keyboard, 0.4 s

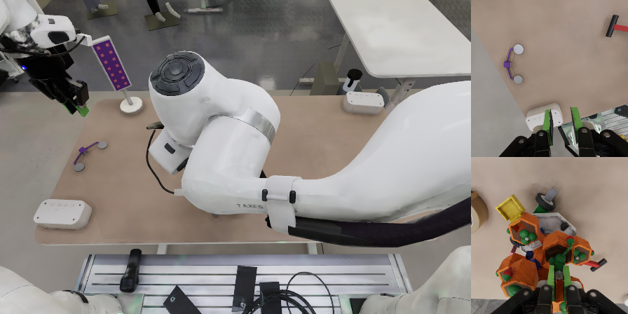R -82 518 334, -3 97 24, -100 -2 -4, 12. L -403 438 446, 0 100 0, 96 0 -27, 28. Camera 721, -2 83 56, 100 2 0

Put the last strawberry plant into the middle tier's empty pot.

R> a1 f5 x12
